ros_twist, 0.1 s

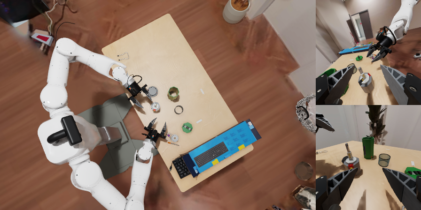R 435 -105 90, 72 59 -37, 63 -78 -1, 66. L 405 33 172, 27 -91 -31, -95 -20 -25, 66. Camera 388 -162 1407, 6 12 -99, 90 -43 0

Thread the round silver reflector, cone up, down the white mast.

right_twist: {linear: {x: 0.018, y: -0.126, z: -0.010}, angular: {x: -0.40, y: 0.45, z: -0.31}}
right_gripper: {position: 0.067}
left_twist: {linear: {x: 0.043, y: -0.055, z: -0.018}, angular: {x: -0.08, y: -0.38, z: -0.48}}
left_gripper: {position: 0.068}
